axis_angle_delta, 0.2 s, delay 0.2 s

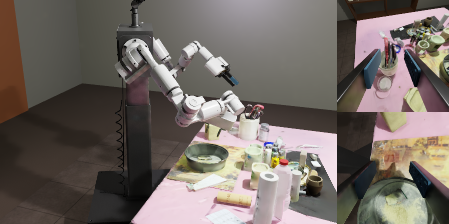R 386 -220 125, -8 58 -81, 91 -29 -29, 53. L 545 18 320, 63 -51 -59, -63 -78 0, 36. Base. Camera 39 -2029 905, 6 94 -34, 100 -6 0

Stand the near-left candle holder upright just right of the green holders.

right position: 3.0 8.4 1.3; rotation: 0.47 -0.52 0.71 19.6; gripper: 5.3
left position: 0.0 0.0 0.0; rotation: -0.39 -0.78 -0.48 0.1; gripper: 3.6
base: 0.0 0.0 0.0
